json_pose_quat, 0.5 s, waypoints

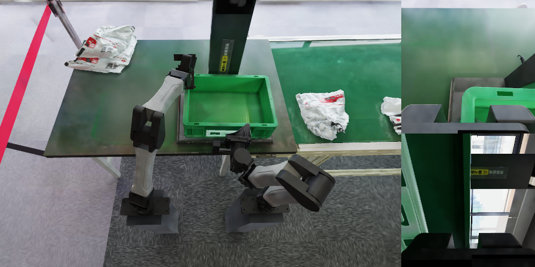R 288 -181 159, 100 -10 1, -1 0 100, 5. L 540 79 120, 71 0 -70, 0 -100 1, 16. Camera -140 34 914, 47 -2 -88, -2 -100 1
{"right": {"position": [0.288, -0.181, 0.159], "rotation": [0.525, 0.523, 0.473, 0.477], "gripper": 0.005}, "left": {"position": [0.540, 0.079, 0.120], "rotation": [0.003, 0.922, 0.001, 0.387], "gripper": 0.016}}

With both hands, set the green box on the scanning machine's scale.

{"right": {"position": [0.289, -0.178, 0.153], "rotation": [0.521, 0.518, 0.486, 0.473], "gripper": 0.000}, "left": {"position": [0.535, 0.082, 0.112], "rotation": [-0.006, 0.928, 0.005, 0.373], "gripper": 0.000}}
